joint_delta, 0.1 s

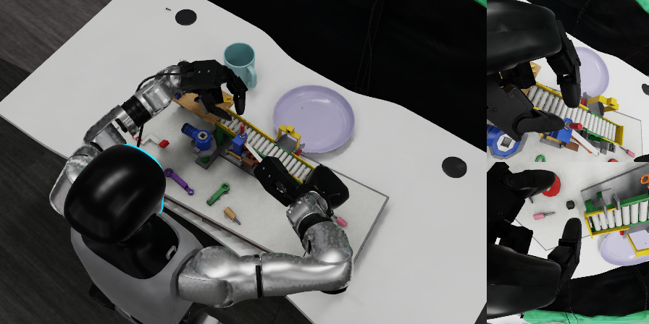R joints -77 -69 100 -15 52 35 -35, 319 -132 147, -1 41 -91, 100 8 2, 45, tips -11 56 133, -10 112 130, -48 45 62. L joints -48 31 -23 25 -2 26 -32, 376 70 203, -28 -72 -64, -95 31 6, 18, tips 6 -76 130, 8 -97 128, -40 -46 63. Camera -286 -384 1383, 42 27 -86, 55 -84 0

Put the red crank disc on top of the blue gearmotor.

R541501549565392413534513t500498500i500502500 L500500500500500500500506t500499500i500500500
